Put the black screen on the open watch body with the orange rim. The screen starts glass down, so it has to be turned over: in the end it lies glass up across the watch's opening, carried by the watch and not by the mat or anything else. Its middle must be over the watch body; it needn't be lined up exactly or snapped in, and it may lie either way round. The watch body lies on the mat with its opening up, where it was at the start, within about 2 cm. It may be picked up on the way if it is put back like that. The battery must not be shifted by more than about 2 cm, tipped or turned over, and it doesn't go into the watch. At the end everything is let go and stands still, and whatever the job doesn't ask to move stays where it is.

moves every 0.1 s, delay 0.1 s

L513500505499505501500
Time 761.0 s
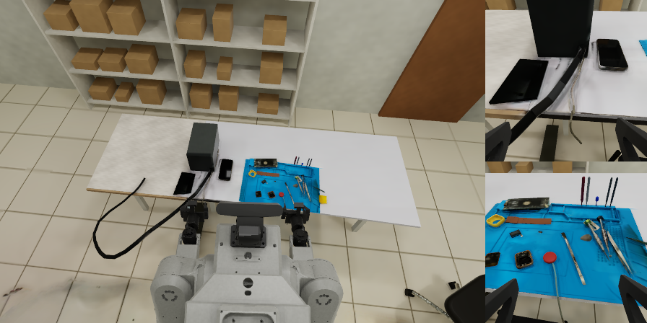C556 R563827407502534594600501497089e553820248 L437828410501536593600502498089e439820251

L526498512498510502500
L544499520496517504492
L551496526497521505492
L557495530497524505491
L557498531496524506500
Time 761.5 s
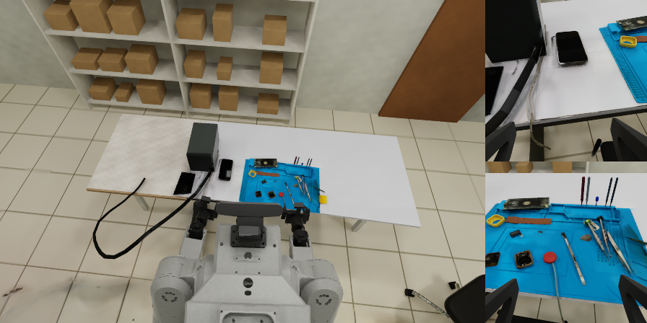C556 R563827407502534594600501497089e553820248 L457831415522542588596506473080e430822261

L558501532495525506493
L560502533495526507500
L563506534495529507493e469502585
L568510536494532508500e471497596
L571514537493536509494e474491607
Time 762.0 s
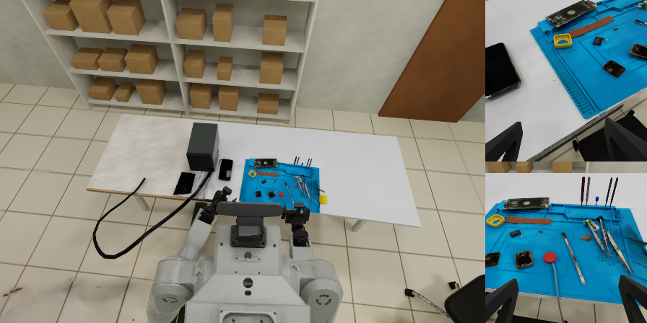C556 R563827407502534594600501497089e553820248 L484835424549551571579509439068e418825286

L575519538492540511500e479484618
L574525538491544512500e483477626
L574531538490548513500e490469634
L567535536489550514500e495464634
L560539534489551515500e502459632
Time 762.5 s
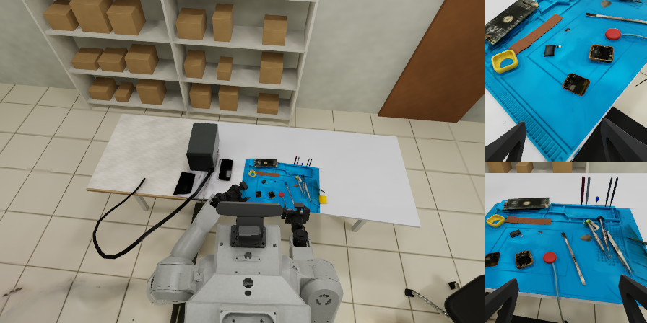C556 R563827407502534594600501497089e553820248 L504841430565559548554508416064e415824311

L549542530490545514500e508463616
L539543528492538512500e512467599
L527535524494530511500e511472580
L516524521495522509500e509477561
L509512517497514506500e507483542
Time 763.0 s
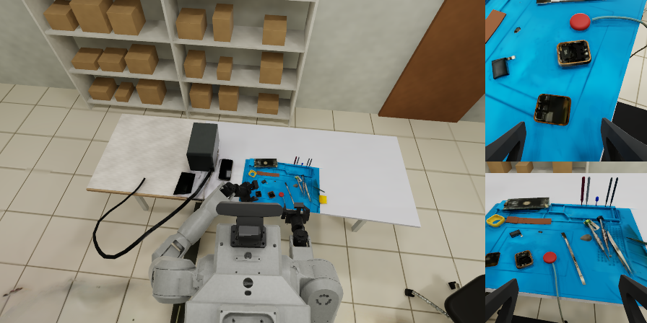C556 R563827407502534594600501497089e553820248 L517854434571568519521505402064e416818334

L504499515500507503500e504489525
L501493510
L502494502
L502496499
L503496500
